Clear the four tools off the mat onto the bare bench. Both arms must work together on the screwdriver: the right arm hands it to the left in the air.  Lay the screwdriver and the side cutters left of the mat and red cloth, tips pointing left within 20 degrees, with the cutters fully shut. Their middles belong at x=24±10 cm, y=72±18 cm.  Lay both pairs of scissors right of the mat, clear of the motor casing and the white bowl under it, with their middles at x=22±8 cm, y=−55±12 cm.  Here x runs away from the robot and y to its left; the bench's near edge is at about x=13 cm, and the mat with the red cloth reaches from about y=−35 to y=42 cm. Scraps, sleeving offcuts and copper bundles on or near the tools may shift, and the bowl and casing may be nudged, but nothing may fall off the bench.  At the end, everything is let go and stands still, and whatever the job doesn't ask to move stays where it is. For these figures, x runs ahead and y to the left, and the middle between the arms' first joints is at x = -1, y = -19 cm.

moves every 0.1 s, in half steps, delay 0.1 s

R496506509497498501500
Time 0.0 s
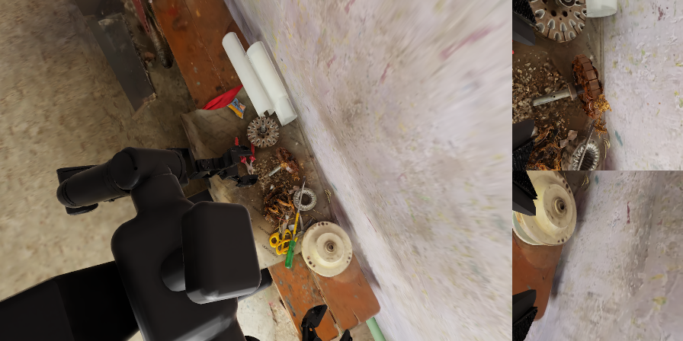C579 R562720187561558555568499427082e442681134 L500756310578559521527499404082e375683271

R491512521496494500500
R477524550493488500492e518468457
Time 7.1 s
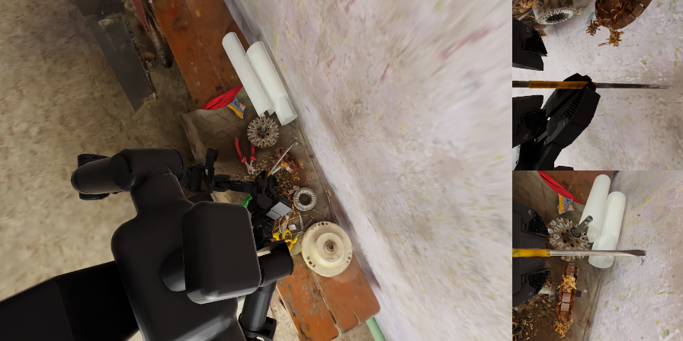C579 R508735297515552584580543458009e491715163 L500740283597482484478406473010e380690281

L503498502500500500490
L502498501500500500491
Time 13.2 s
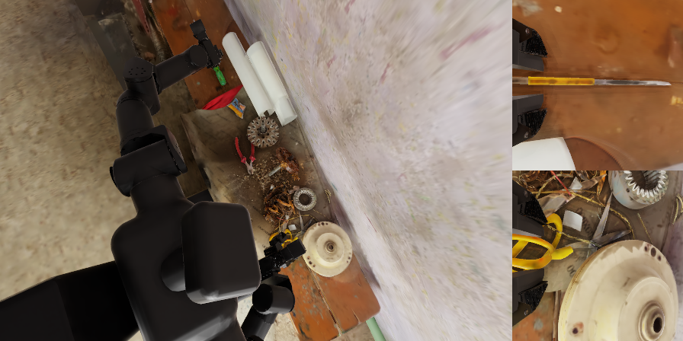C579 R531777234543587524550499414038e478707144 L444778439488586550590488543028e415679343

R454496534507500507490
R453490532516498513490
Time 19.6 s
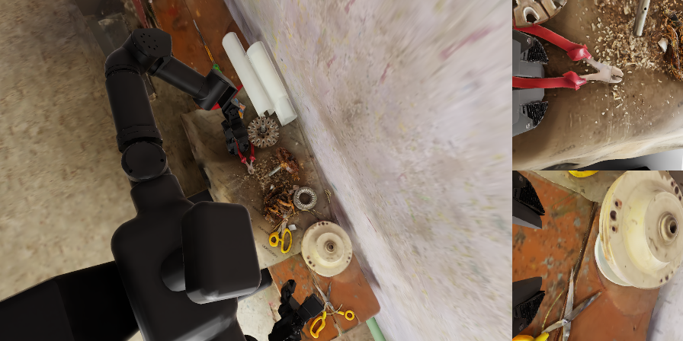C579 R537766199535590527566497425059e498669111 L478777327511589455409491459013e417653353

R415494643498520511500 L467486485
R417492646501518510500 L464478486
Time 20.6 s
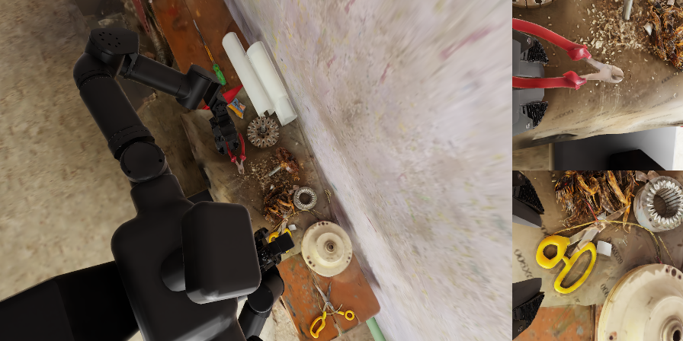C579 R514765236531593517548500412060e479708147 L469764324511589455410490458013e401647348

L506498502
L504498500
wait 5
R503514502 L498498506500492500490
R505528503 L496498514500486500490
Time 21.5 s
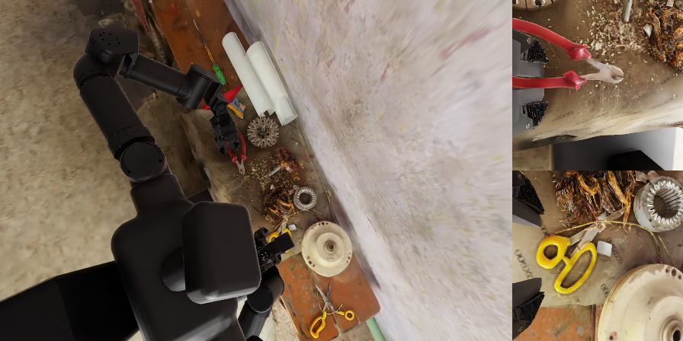C579 R514766236532593517548500412060e479708147 L470764325512588455410490457013e400647347

R508554503 L487496535502470501490
R511574505e487504513 L481496547503458499490
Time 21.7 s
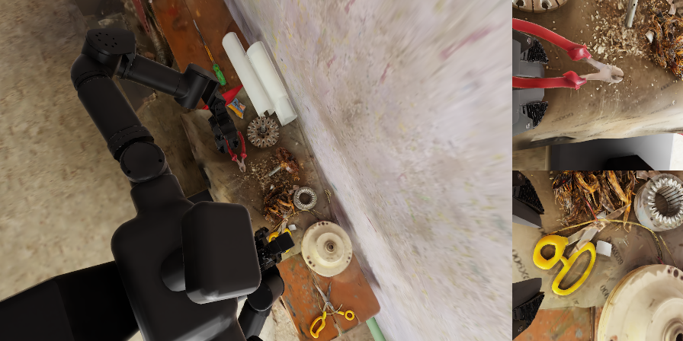C579 R515770237532593518548500412060e479709147 L469763327516589456415490449013e397646345

R506564502e485506516 L475494560503446499490
R500542500 L472492565500438500490
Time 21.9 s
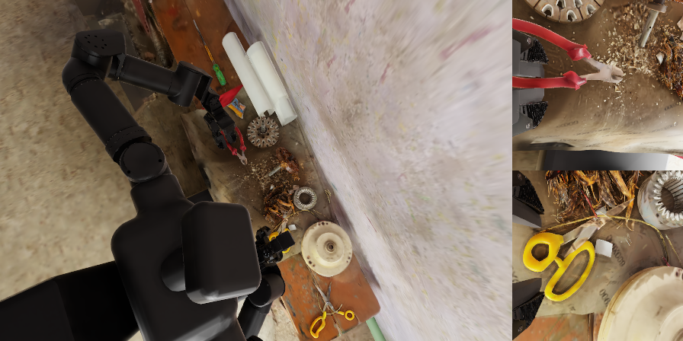C579 R516777237532593518549500413060e478709148 L467762333525589461426492433013e392645342

R501522498499502502460 L469492570501436498490
R499510502499502502460 L469492570503436499490
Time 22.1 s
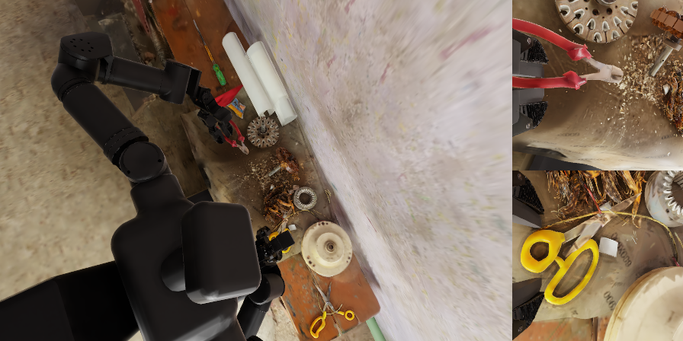C579 R516779237531593517548500412054e478709148 L464761340534589468443492418013e387643338

R500506500499500502460 L469494570502436501490
R499506497499500502460 L473492568501436498490
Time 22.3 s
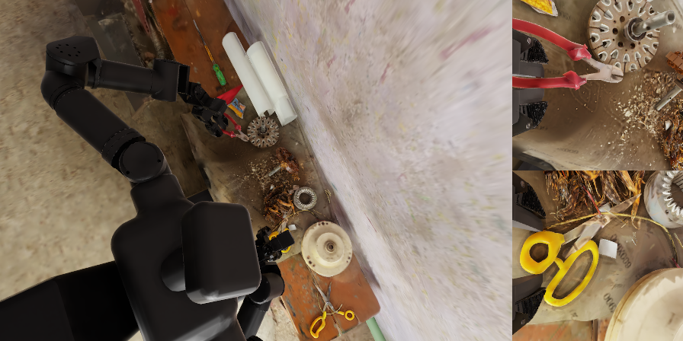C579 R516779238531593518548500412051e478709149 L461761348540589478464493407013e382643333

R504498483497498501460 L473492568501436498490e461516451
R506492468497496501460 L470492569501436498490e464522453
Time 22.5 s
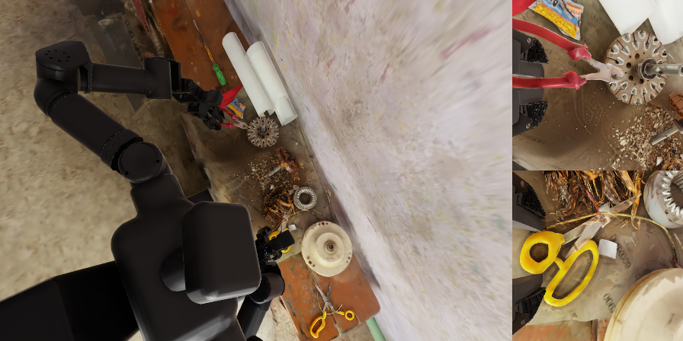C579 R516779237531594517548500412051e478709148 L458760355544589488487494401013e378644329

R514486430491476503490 L476492570501436498490
R519484405484458506490e549474446 L474494569501436498490
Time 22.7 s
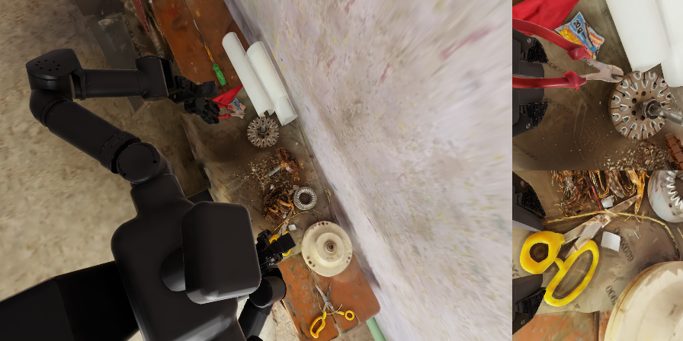C579 R515778231527595517555499416051e481707143 L456759362546589499511494401013e375646324

R545478393479458503490e563472450 L475496572503436499490
R550474397479462503490 L473498571503436499490
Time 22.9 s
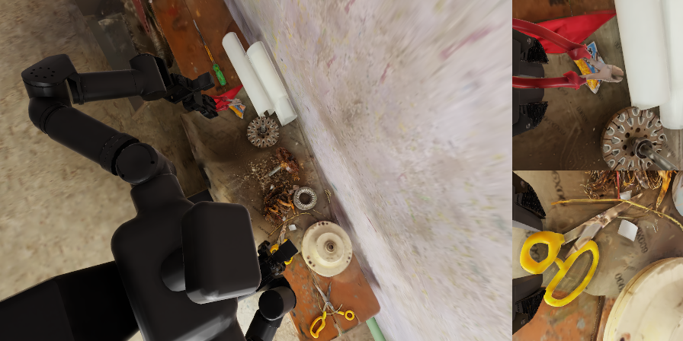C579 R518776220521597514568496427051e488704138 L453759370545589512534495406013e374649321

R550478423484476499490 L474500569501438498490
R537484455491488499490 L474502569501436498490
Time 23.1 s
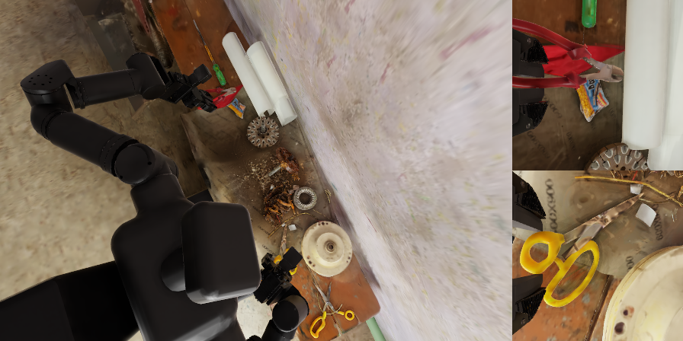C579 R523774211521597510575491434051e493701134 L450759377541588522554496416013e373653319

R515494481497494501490e546474477 L476504570503436499490
R510500492e541476481 L478506567500438500490
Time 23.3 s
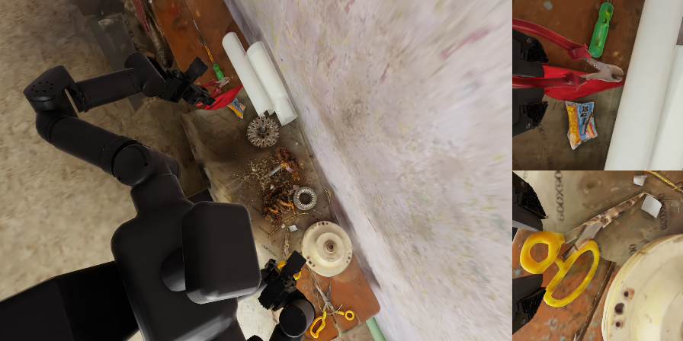C579 R525773208520597509576490436051e498699132 L447759384534588533573497431013e373658318

L478510567500438500490e519568493
R495498504 L478512567500436500490e525572495
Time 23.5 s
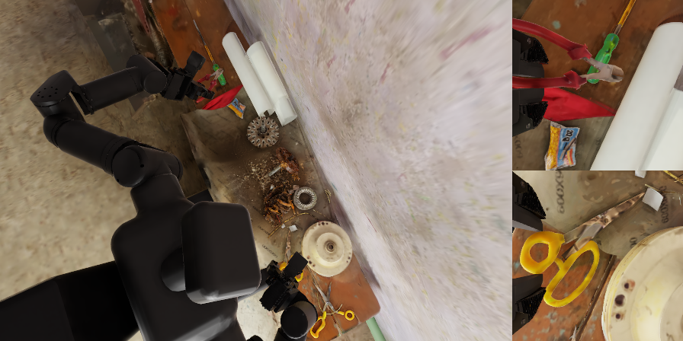C579 R525773208521597509577489437051e500697131 L444760392525588540586498450013e375664317

L481512566501436498490
Re518492495 L484512568503438499490
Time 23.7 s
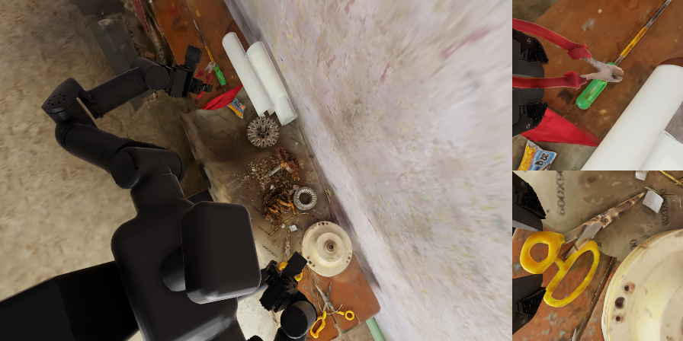C579 R525773208520597509577490437051e501697130 L441761398515588545596498472013e378670318

Re520490494 L481514566503438499490
L482514565501436498490
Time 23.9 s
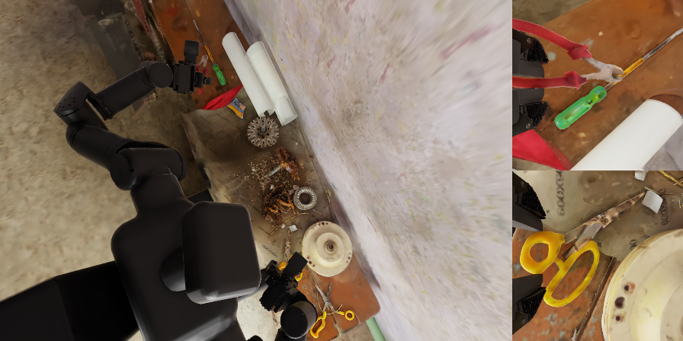C579 R526773208521597509577490437051e502696130 L438762405503588548600499494013e382676319

L483512567501436498490
L485512567500438500490
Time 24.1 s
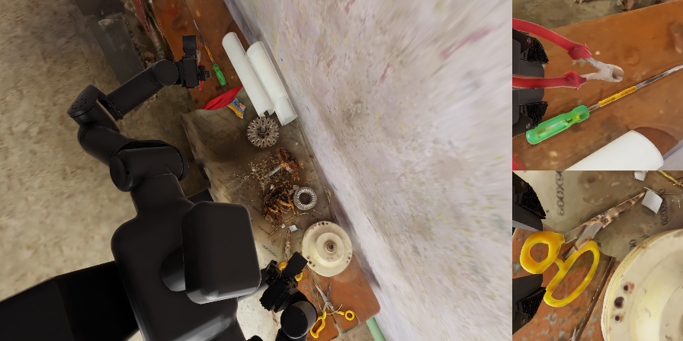C579 R525773208520597509577490437051e502696130 L435764412492588548598499519013e388682321

L487510561502446501490
L490508556503452499490
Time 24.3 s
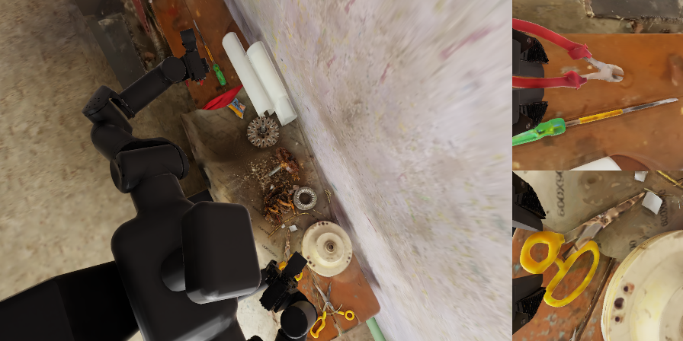C579 R525773208520598509577490437051e502696130 L433765418482587545592500539013e394686325

L492506538502468501490
L498502525502480501490
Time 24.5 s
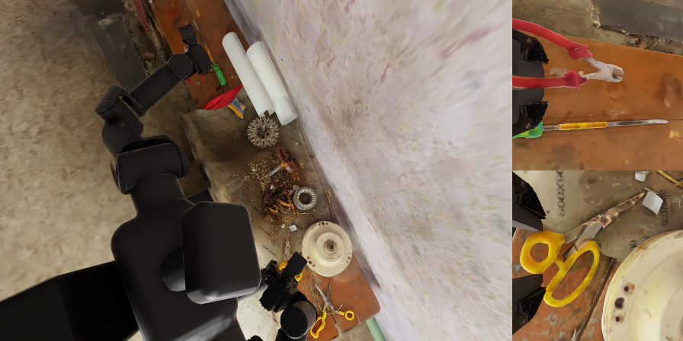C579 R525773208520598509577490437051e503696130 L432766422476587542586499551013e399688327

Re511494498 L499500513502490501490
Re511494498 L498500506
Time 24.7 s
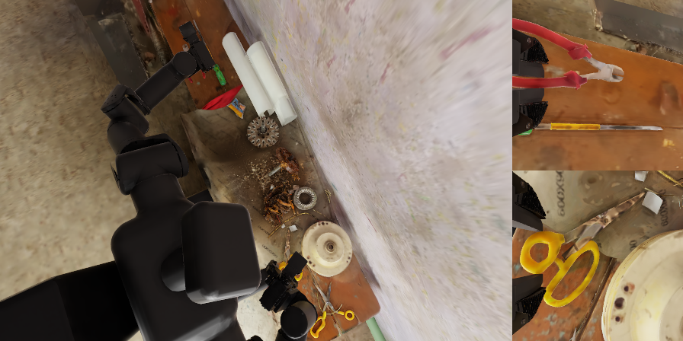C579 R525773208520598509577490437051e503695130 L433766423474587542584499554013e401689328

L496500502
L494500501
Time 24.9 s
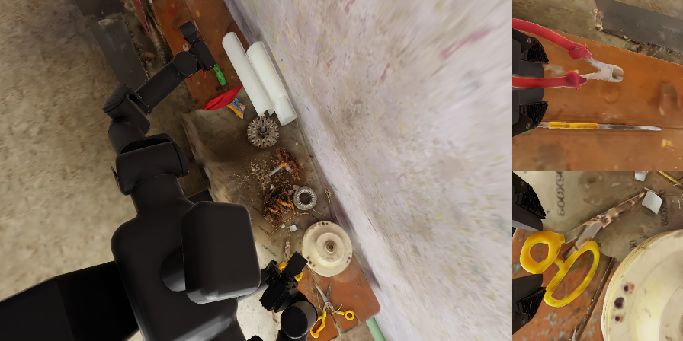C579 R525773208520597509577490437051e504695129 L433766423474587542584499554013e402689328

L494500501
hold
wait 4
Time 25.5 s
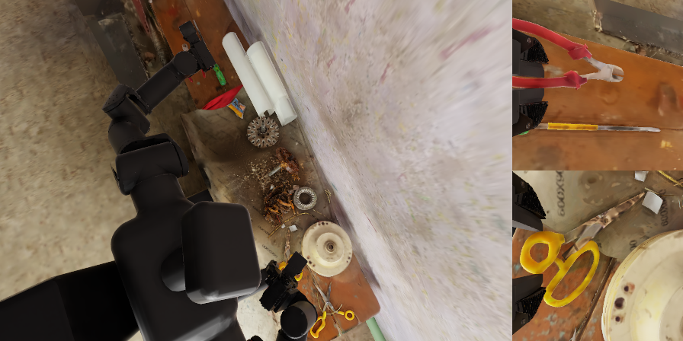C579 R525773208520597509577490437051e504695129 L432766424474587542584499554013e402689328

R507500490500496500490 L499512502
R511500479500494500490 L498522503
R530500446498484499490 L500544504
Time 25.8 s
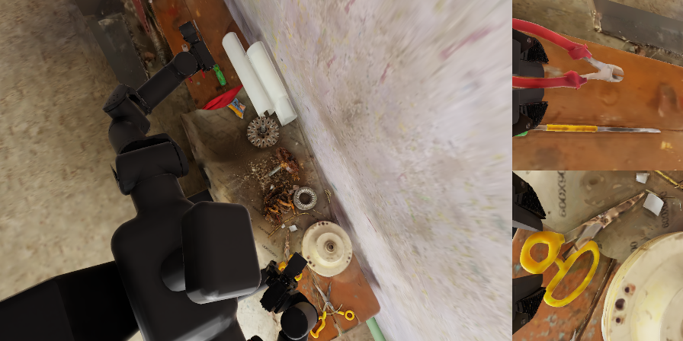C579 R526773207520598510578491438051e506692127 L431768424473587542584500554013e403689329

R537500424498476499490 L499560509
R556500396498468496490 L500552504
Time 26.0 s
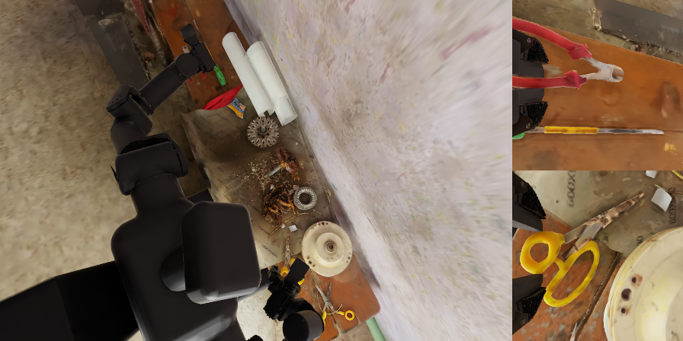C579 R530773199519598512583490446051e509683121 L431774425473587542584499554013e405690329

R557502387501464498490 L501532503
R553504392503466499490 L505514503499500497514
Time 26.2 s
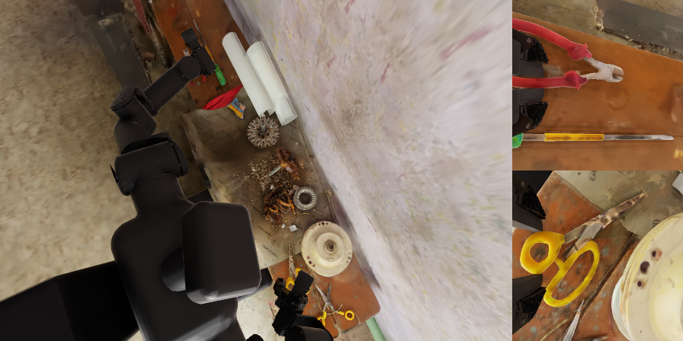C579 R537774188518597515590490457051e517665116 L431777425473587542584500554013e407691329

R532512414503474502490 L503508499498500499514
R519512438502484501490 L506504499500502500512
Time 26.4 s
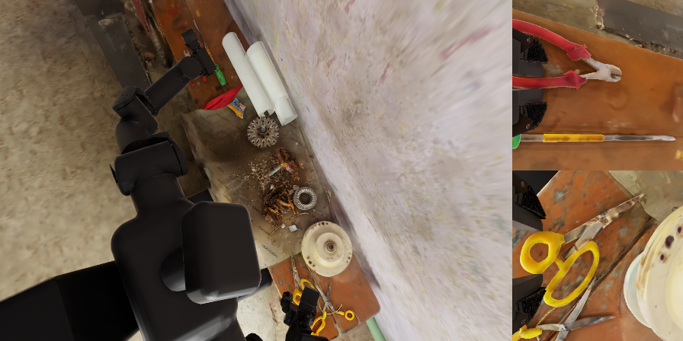C579 R541774181516597520593492465051e528647117 L431778426473587542584500555020e407691330

R509524453509492504490 L504504498500502500505
R507536467520494506490 L504504498
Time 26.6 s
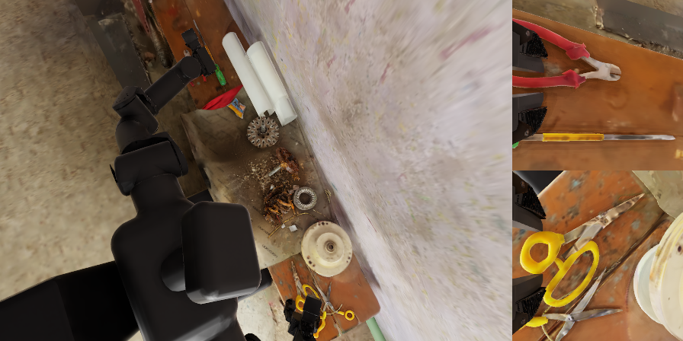C579 R542775178514596525595494469051e534639120 L431778426473587542584500554025e407691330

R510534470516498505490 L504504498
R504524479511502505490 L504504498
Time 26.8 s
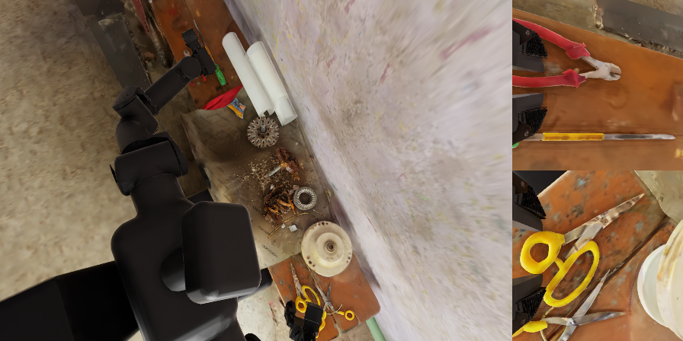C579 R543779175511594531595498470051e533639120 L431778426473587542584500554025e407691330

R503514492507502500514 L502502497
R501510491501500498513
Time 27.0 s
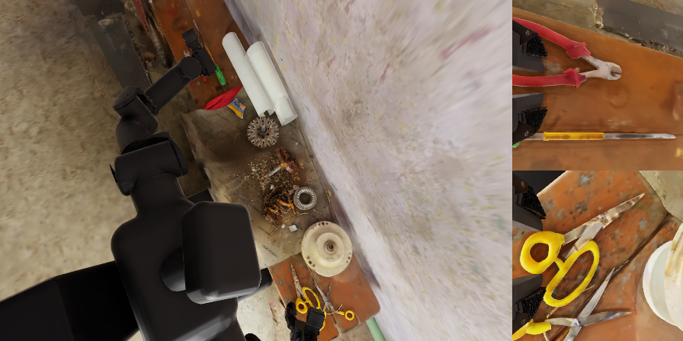C579 R543780175511593534595500469051e532641119 L431778426473587542584500554025e407691330

R500504496498500499511
R502502497498500499505
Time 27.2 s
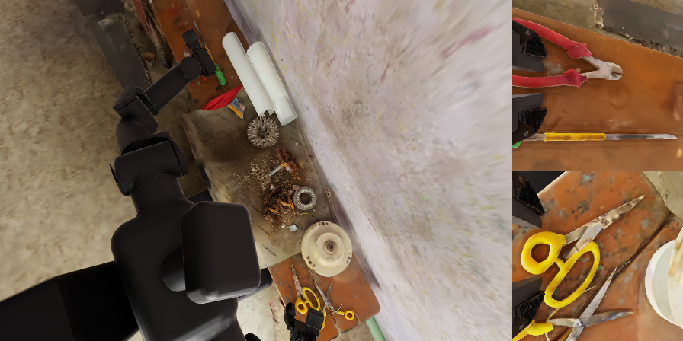C579 R543781174511593534595500470061e532641119 L431778426473587542584500554025e407691330

hold
hold
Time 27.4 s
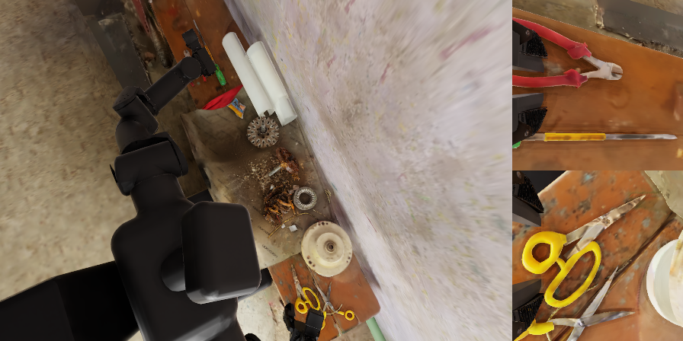C579 R543781174512593534595499469062e532641119 L431778425474587542584500554025e407691330

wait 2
R501490498 L500484500
R501478498 L500470500
R498450496 L491454506501504498511
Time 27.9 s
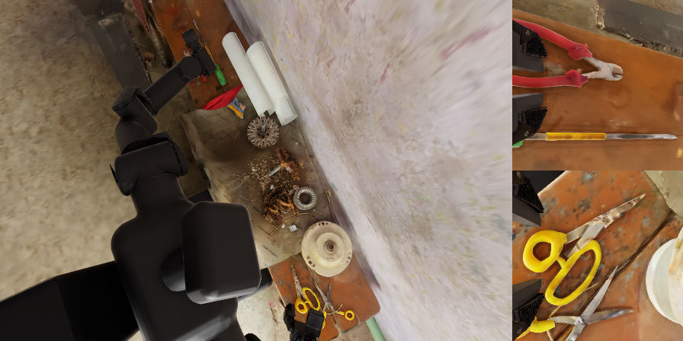C579 R543779174512593534595499469062e534637121 L431776425474587542584500554025e406690329

R495428492 L482448510498506499511
R493420486 L454468520497516501540
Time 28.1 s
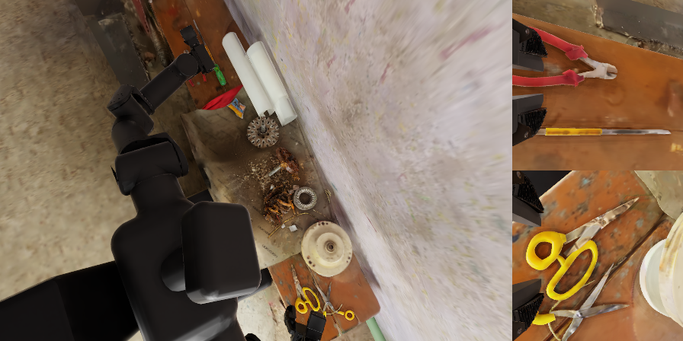C579 R543773174512593534595499469062e537632124 L431772425475587542585499552030e404689330

R487422480 L438492526498524499536
R489444481 L441532514496514502532
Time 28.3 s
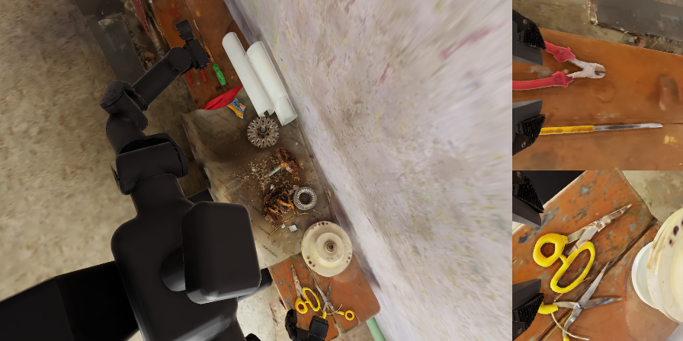C579 R542763172512593534595499470062e540621129 L425770429481588543590498543058e400685331

R494466487 L465558506498506503516
R496484495 L490556501499504502507
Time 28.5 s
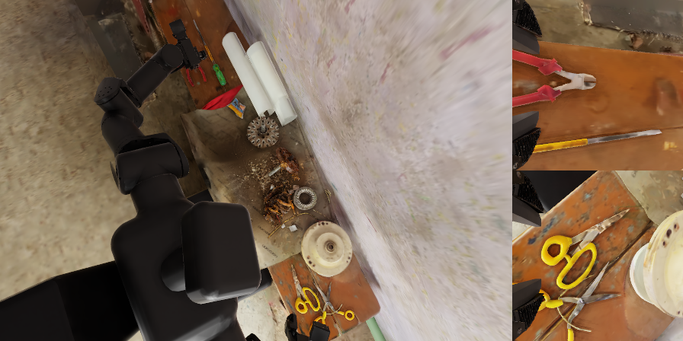C579 R542760170512593534595499470062e540616132 L421775429481588543591499541072e400684332

R498494499 L497540501
L501520503500498500460
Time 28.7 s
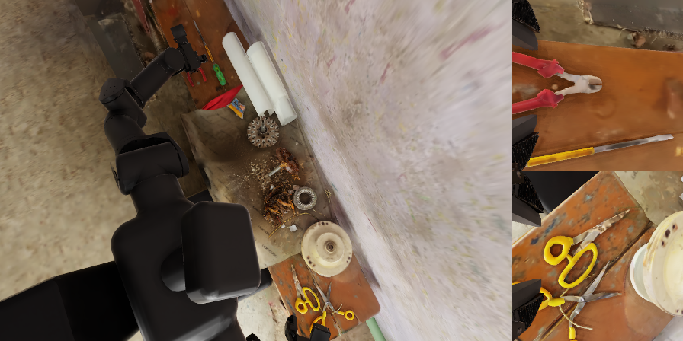C579 R542759170512593534595499470062e540615132 L421779429481588543591500541074e402685332

L499510502500498500460
L499502502500500500460
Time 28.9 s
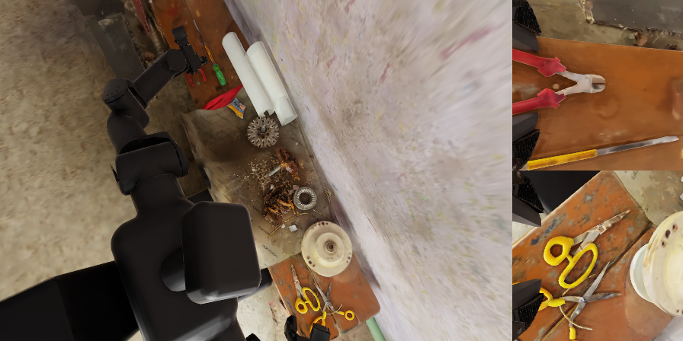C579 R542759170512593534595499470062e540615132 L421780429481588543591500541058e403685333

L498502499500500500460
L497502501500500500460
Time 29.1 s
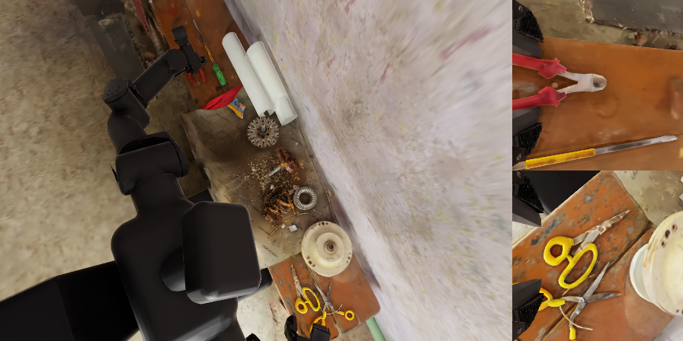C579 R542759170512593534595499470062e540615132 L421780429481588543591499541058e403685333

L496502500500500500460
hold
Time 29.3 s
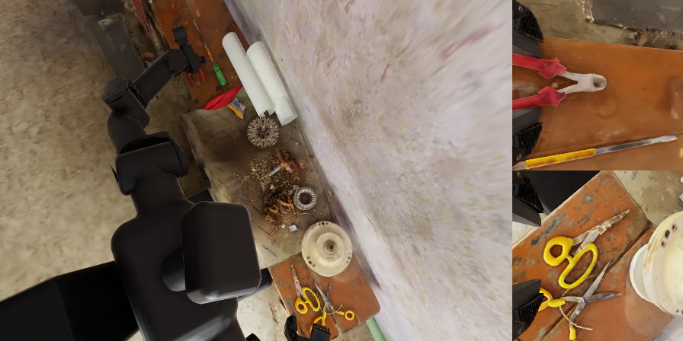C579 R542759170512593534595499470062e540615132 L421780430481588543591499541058e403685333

hold
hold
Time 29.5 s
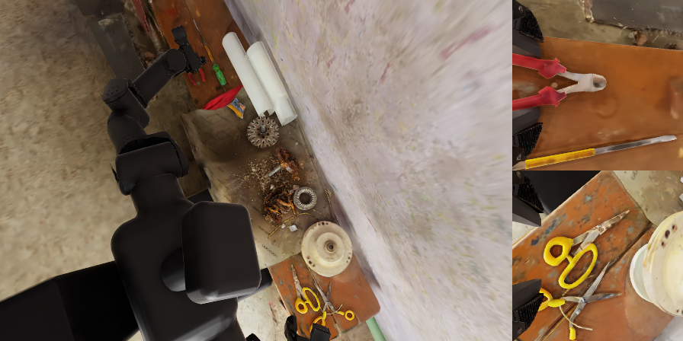C579 R542759170512593534595499470062e540615132 L421780430481588543591499541058e403685333

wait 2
L498500499499500502514
L498498499499500502513
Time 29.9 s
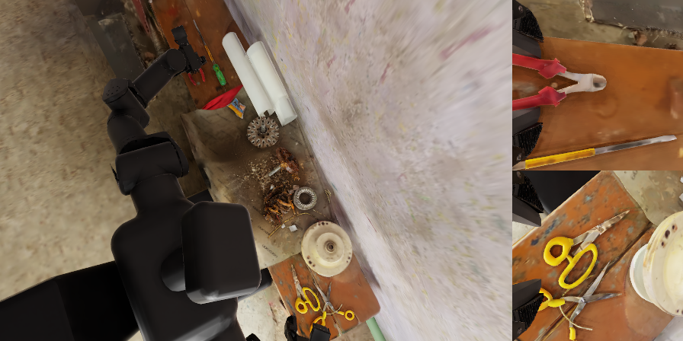C579 R542759170512593534595499470062e540615132 L421780430481588543591499541058e403685333

L498498499500500500511
L502498501500500500506
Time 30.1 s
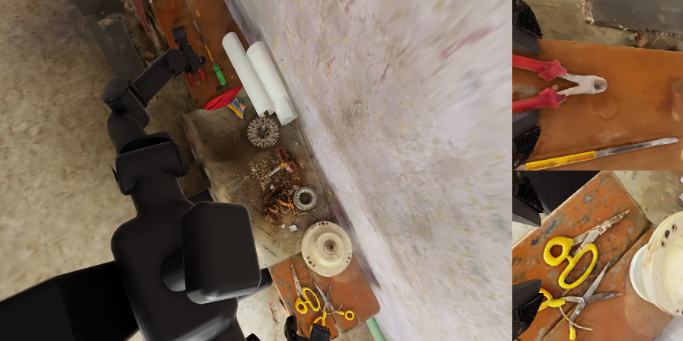C579 R542759170512593534595499470062e540615132 L420781429481588542591500541069e403685333

L505486503
L505474503
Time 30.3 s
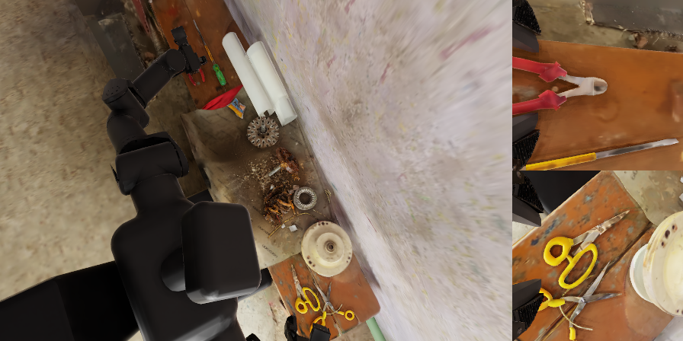C579 R542759170512593534595499470062e540615132 L420780428480589542591501541070e402685332

L509446501
L509426494
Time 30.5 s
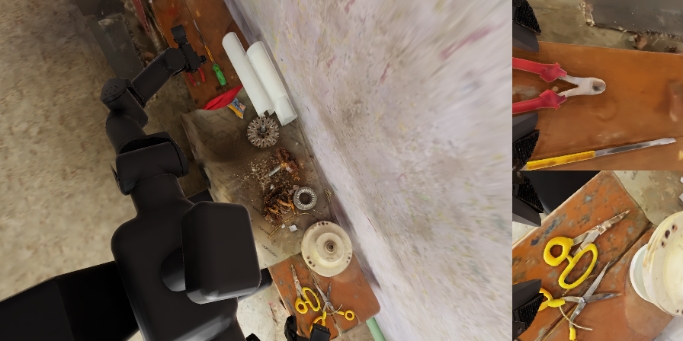C579 R542759170512593534595499470062e540615132 L420776428480589542591501542070e400683332

L512418489
L512420482
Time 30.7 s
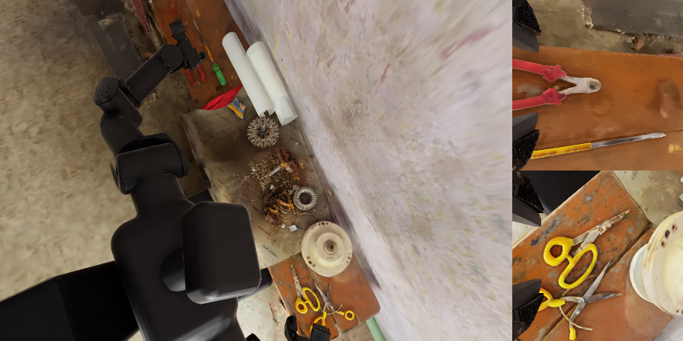C579 R542759170512593534595499470062e540615132 L421768427480589542591501542070e396682330

L513442484
L510462492
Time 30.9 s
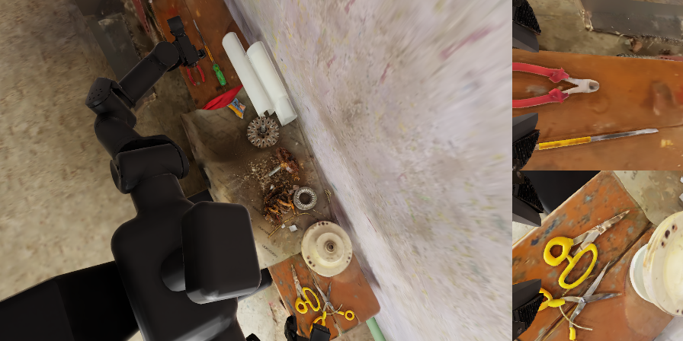C579 R542759170512593534595499470062e540615132 L422762425480589542591501541070e394681329

L505482496
L504492500
